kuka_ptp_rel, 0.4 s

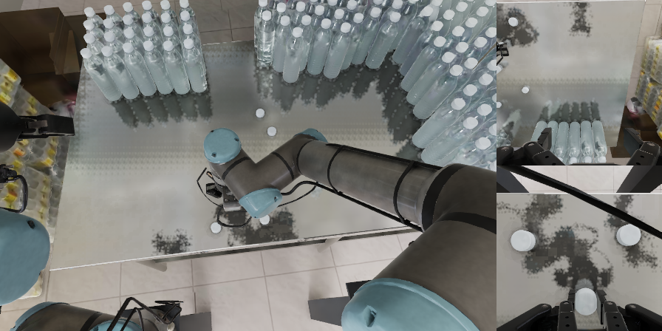R joints 121 -75 120 -134 -90 31, 349 56 31, -1 0 -100, 0 100 0, 28. L joints 73 -126 112 -102 -82 -15, 373 363 413, 47 0 -88, 1 100 0, 87. Camera 55 27 866, 42 -3 -91, -11 -99 -2

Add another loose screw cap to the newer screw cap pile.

R: PTP_REL {A1 -3.79, A2 -0.94, A3 -4.29, A4 5.20, A5 -0.02, A6 -3.79}
R: GRIP(15.1)
